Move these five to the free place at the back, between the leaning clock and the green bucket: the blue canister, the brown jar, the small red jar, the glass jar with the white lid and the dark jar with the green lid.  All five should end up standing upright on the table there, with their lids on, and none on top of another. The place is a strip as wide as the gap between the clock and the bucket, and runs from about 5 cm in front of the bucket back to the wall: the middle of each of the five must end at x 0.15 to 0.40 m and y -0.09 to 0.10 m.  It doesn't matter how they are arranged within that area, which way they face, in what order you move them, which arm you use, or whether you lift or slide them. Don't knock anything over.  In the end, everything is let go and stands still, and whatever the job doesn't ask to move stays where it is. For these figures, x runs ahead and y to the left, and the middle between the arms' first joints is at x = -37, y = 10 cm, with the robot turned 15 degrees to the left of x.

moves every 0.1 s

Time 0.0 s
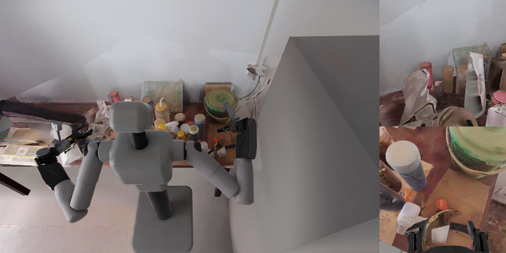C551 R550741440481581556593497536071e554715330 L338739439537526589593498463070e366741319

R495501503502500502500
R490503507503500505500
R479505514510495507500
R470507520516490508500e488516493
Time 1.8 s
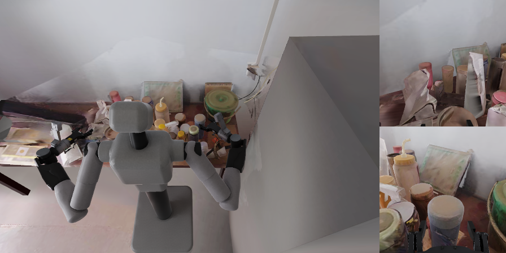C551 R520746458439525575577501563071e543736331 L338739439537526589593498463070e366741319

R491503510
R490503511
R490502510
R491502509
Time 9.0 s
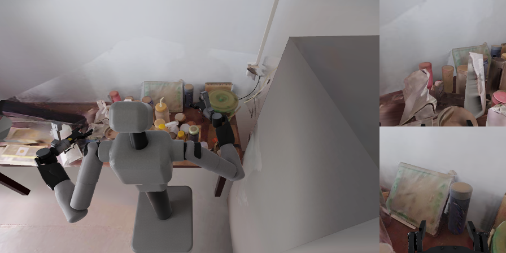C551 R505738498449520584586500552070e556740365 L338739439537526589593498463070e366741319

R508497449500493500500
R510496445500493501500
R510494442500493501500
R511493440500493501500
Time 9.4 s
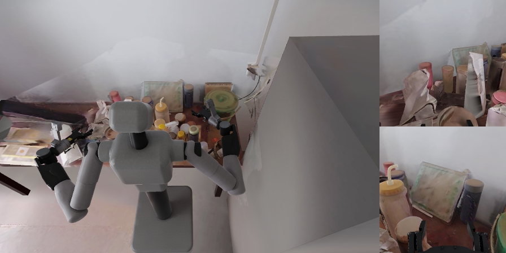C551 R508735475439518577579501562070e552737346 L338739439537526589593498463070e366741319

R511492439501493501500
R510493438501493501500
R509494438501493501500
R506499442501493501500
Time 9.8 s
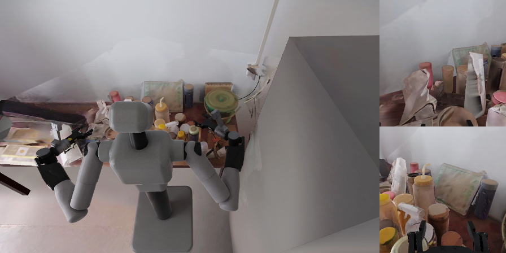C551 R510731450430516570570500571070e541734328 L338739439537526589593498463070e366741319

R503505446500494502500
R499512458500495502500
R496517469500497501500e486480478
R496518482500498501500e497477485
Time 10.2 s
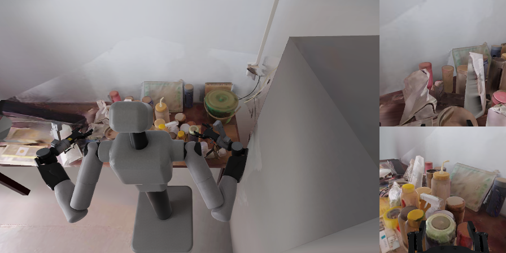C551 R510735435425513565565499576070e533730318 L338739439537526589593498463070e366741319

R496518489
R497510495
R499503498e503495499
Re504495500
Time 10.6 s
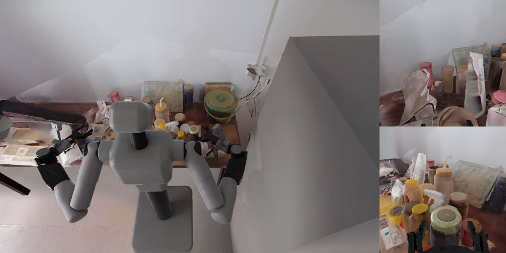C551 R509738433425514565565500576070e532726315 L338739439537526589593498463070e366741319

hold
hold
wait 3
R496504504
R491507509
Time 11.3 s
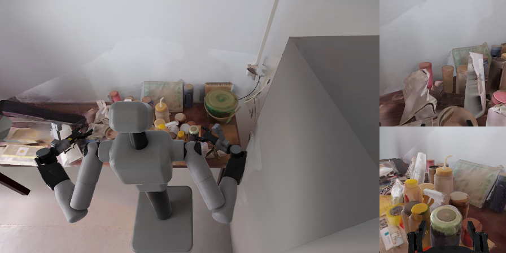C551 R508740434425514565565501576070e533725316 L338739439537526589593498463070e366741319

R488508511e514495506
R486507511e516493507
R487508507
R489506506
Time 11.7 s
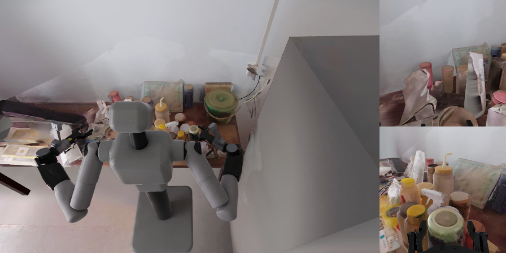C551 R504743438425514565565501576070e537724318 L338739439537526589593498463070e366741319

R491504506
R492503506
R495501503500499500479e506499504
R497500501500499500480e505497502
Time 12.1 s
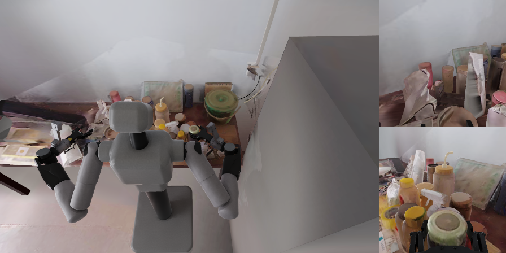C551 R502744440425514564565501576063e539725319 L338739439537526589593498463070e366741319

R499500500500499500486
R499500500500499500488
R500500500500500500488
R500500499500500500488
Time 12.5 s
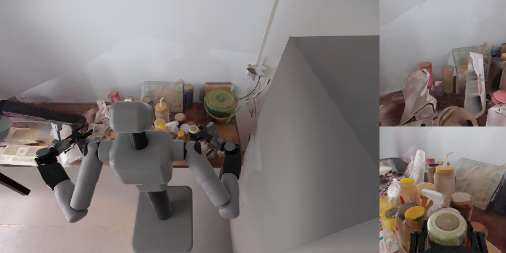C551 R502744440424514564565501576063e540724319 L338739439537526589593498463070e366741319

R500494497
R501488495
R501479493
R502474491
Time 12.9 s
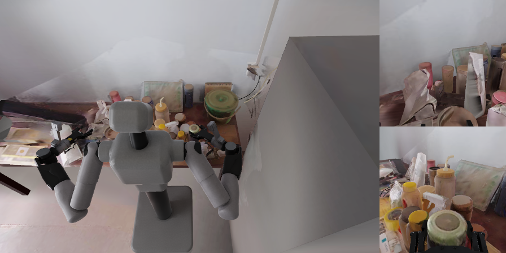C551 R502738438424514564565502576063e538722318 L338739439537526589593498463070e366741319

R502473490
R502474490
R501480492
R501486495
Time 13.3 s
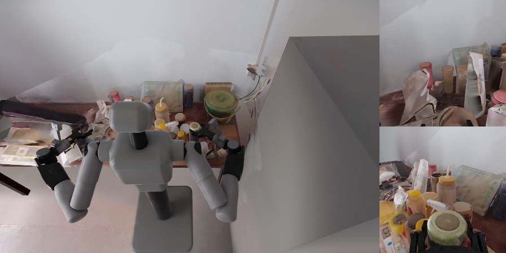C551 R503730435424514564565501576063e536720315 L338739439537526589593498463070e366741319

R500492497
R500496499
R499498499
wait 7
R506499505500502500490
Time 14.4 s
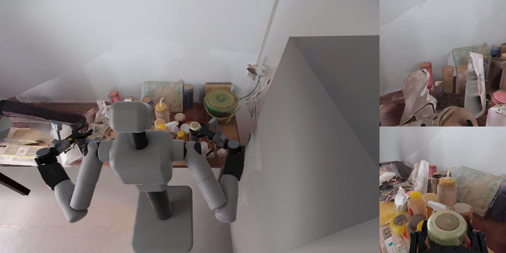C551 R503728434424514564565501576063e535720315 L338739439537526589593498463070e366741319

R512498510500503500490
R522497520501506500490
R528497527501508500490
R530497531500510500490
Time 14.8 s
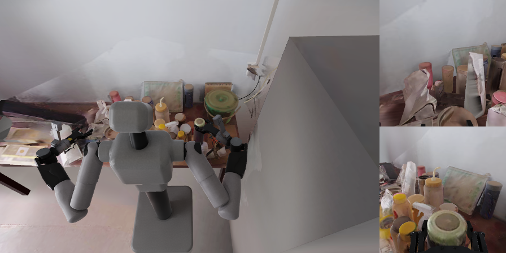C551 R512727443431513571572501570063e539722318 L338739439537526589593498463070e366741319

R530498534500511500490
R526500537501512500490
R522502539501512500490
R513505542500512500490
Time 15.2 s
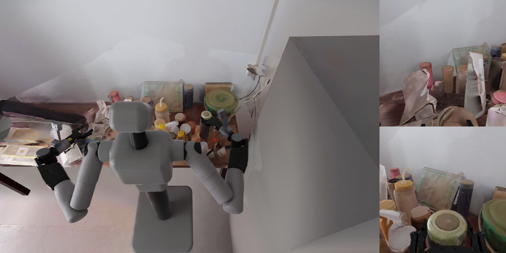C551 R522728458445513582583501555063e545724325 L338739439537526589593498463070e366741319

R508506545500513500490
R498508543500512499490
R491508541501510499490
R484507539501509500490
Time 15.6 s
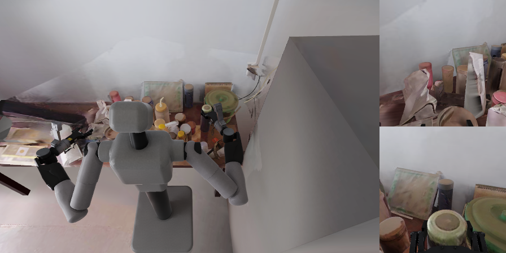C551 R523732476462514591592501538063e552728335 L338739439537526589593498463070e366741319

R482507539501508500490e517510535
R478506538501506500490
R479505538501506500490
R481503535501505499490
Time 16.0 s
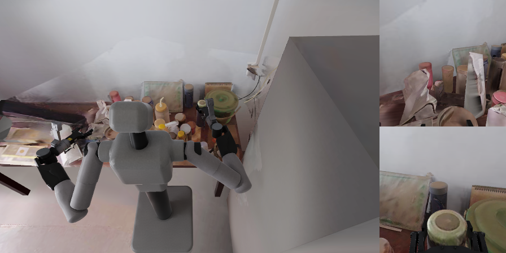C551 R516736490472514595596502528063e559730350 L338739439537526589593498463070e366741319

R482501531501504499490
R486499528501504499490
R488498527501503499490
R491496527502502499490
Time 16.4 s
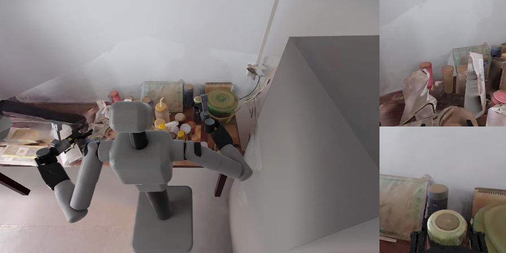C551 R510738501477515596597502523063e562731365 L338739439537526589593498463070e366741319

R492495527502503499490
R494494533502504499490
R493493539502503500490
R499490547502503500490
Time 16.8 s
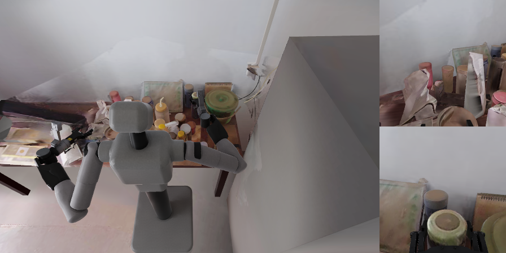C551 R507738514482515597598501519063e558737379 L338739439537526589593498463070e366741319

R503489551502503500490
R509492548
R513497542
R514506529e487508518
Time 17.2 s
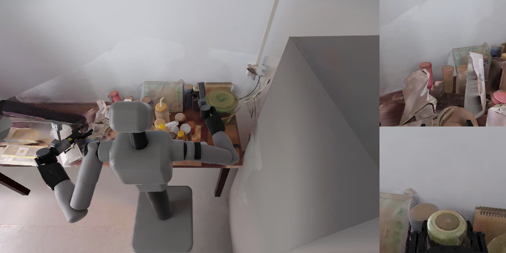C551 R510738531483514598599500517063e552742392 L338739439537526589593498463070e366741319

R511511518e490508509
R506512508
R504509504
R501507501
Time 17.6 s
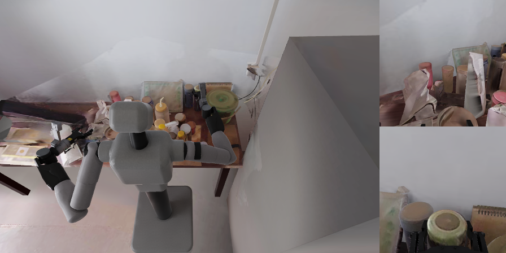C551 R512742534483513598599501517063e549744394 L338739439537526589593498463070e366741319

R501508501
R501505501
R501502500
hold
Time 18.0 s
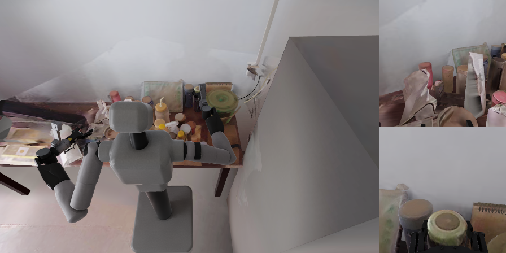C551 R512744534483514598599501517062e549745393 L338739439537526589593498463070e366741319

hold
R501500500500500500514
R501500500500500500508
R501500501500500500507
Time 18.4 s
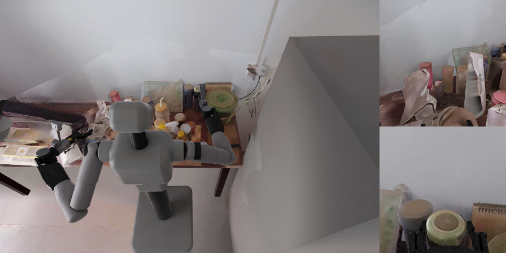C551 R512744534483513598599501517069e549745393 L338739439537526589593498463070e366741319

hold
hold
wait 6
R501496494
R502492488
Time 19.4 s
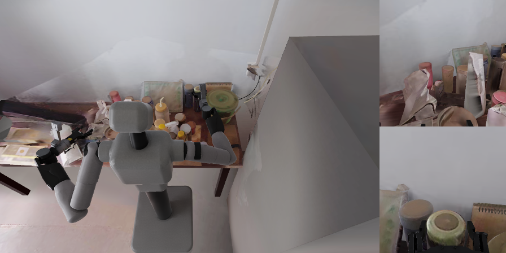C551 R512743533483513598599501517069e550744392 L338739439537526589593498463070e366741319

R504485479
R504482473
R503485463500496499500
R501492456499492499500
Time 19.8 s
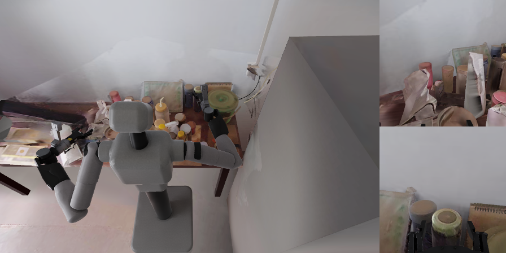C551 R513736521479513597598502521069e556739383 L338739439537526589593498463070e366741319

R497499455498488498500e520476459
R492501457497486498500e516476462
R491502459497485499500
R489500460498483498500
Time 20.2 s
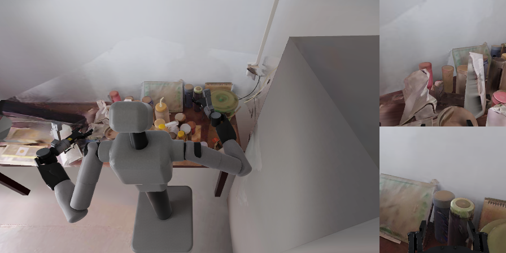C551 R510734504459515590591501541069e563730369 L338739439537526589593498463070e366741319

R490503461498483498500
R491503461498483498500
R491506460498483499500
R492507460498483499500
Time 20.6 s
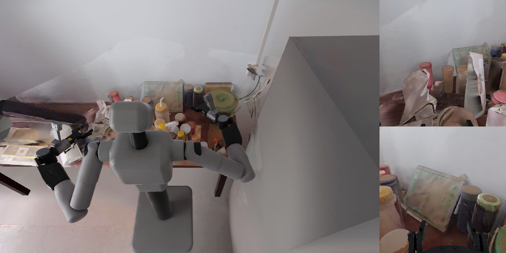C551 R505735488437517576577500564069e564726359 L338739439537526589593498463070e366741319

R494512459498482499500
R495514458499481499500
R496520455499480499500
R496524453499480499500
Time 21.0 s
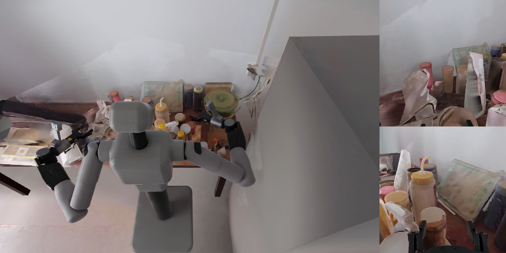C551 R501741469418519553554500584069e563725354 L338739439537526589593498463070e366741319

R497526457499482500500
R498526461499483500500
R498524468498486499500
R499521474498489499500
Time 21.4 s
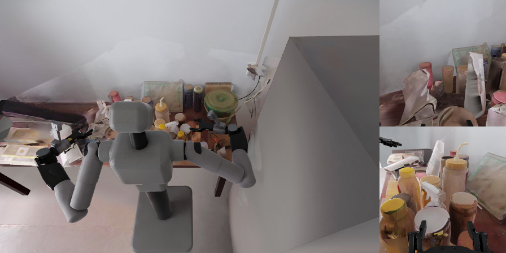C551 R500750454408520533534500594069e563723354 L338739439537526589593498463070e366741319

R499515481499492500500
R499511487499494500500e508484506
R499505494500497500500e508484506
R500505497
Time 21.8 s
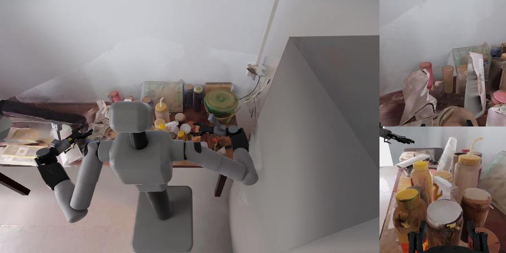C551 R500753449406520526527500596069e565720355 L338739439537526589593498463070e366741319

R500502499
hold
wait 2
R493501502
R487503503
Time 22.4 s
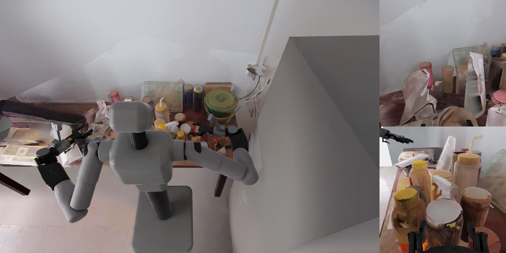C551 R499754450406520527528501596069e565719356 L338739439537526589593498463070e366741319

R484503502
R485503502e506488510
R487502502e507487511
R488504500
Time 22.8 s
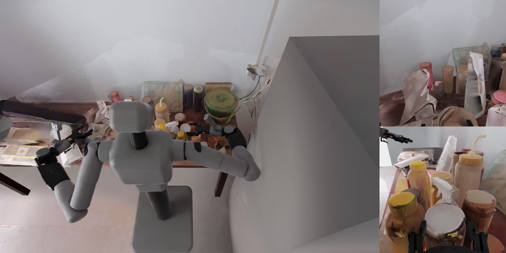C551 R494755451406520527528501596069e567716359 L338739439537526589593498463070e366741319

R493502500499499500484
R497500500500499500484
R499499500500500500486
R500499500500500500487
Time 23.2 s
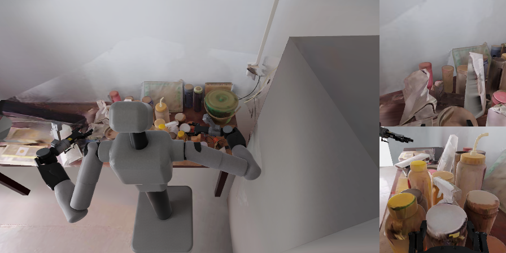C551 R492756451406520526527501596067e567716360 L338739439537526589593498463070e366741319

R500499500500500500487
R502493501
R504486501
R506475502501500500489
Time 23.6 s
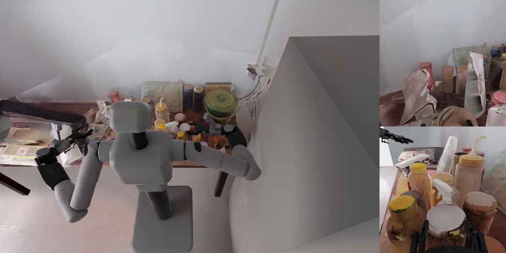C551 R494753451406521526527502596060e567716359 L338739439537526589593498463070e366741319

R507470502501500500493
R508467502
R508469502e500495495
R500500500
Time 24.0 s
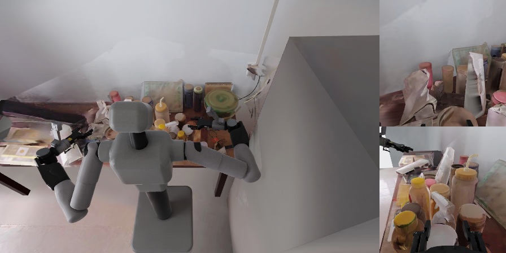C551 R496742452406520527527500596055e567715357 L338739439537526589593498463070e366741319

R500500500
R501498499
R502492502
hold
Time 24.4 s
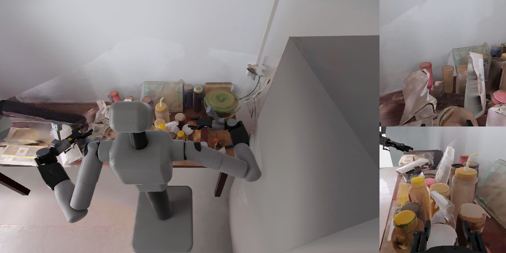C551 R497741452406520526527501596055e567715356 L338739439537526589593498463070e366741319

hold
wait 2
R502502496500503501516
R504505493500507501516
R509511488500510501511
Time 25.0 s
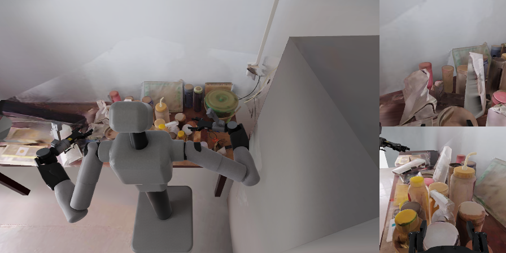C551 R498743450407520532533501595068e565717352 L338739439537526589593498463070e366741319

R513514485500510500500
R514521488499505500500e493498481
R513524493e503491500
R509523496499499500500
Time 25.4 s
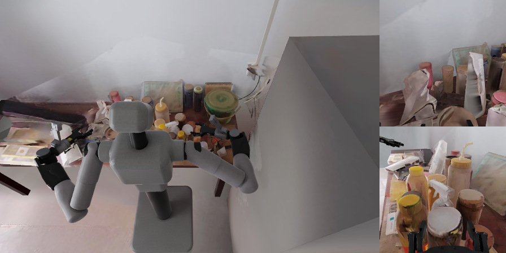C551 R503750447409519537538500593069e562718345 L338739439537526589593498463070e366741319

R506518497499498500500
R503509499
R501503501
hold
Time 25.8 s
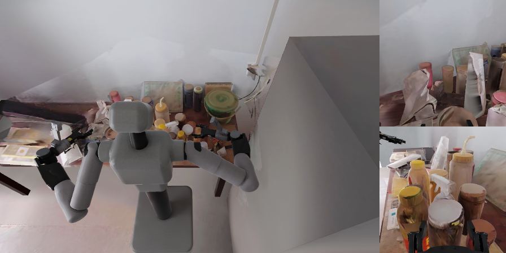C551 R504753446409520536536501593069e563717347 L338739439537526589593498463070e366741319

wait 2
R495502503
R489503505
R486503504
R486503504
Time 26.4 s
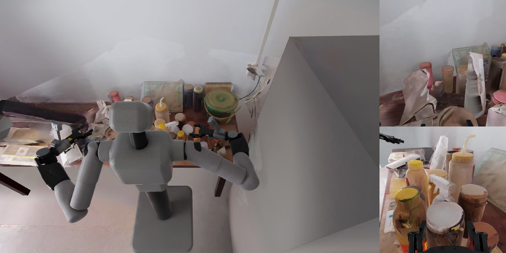C551 R500754448409520536537501593069e564717349 L338739439537526589593498463070e366741319

R488502503e505493508
R490501502e505492507
R492502501
R492502501
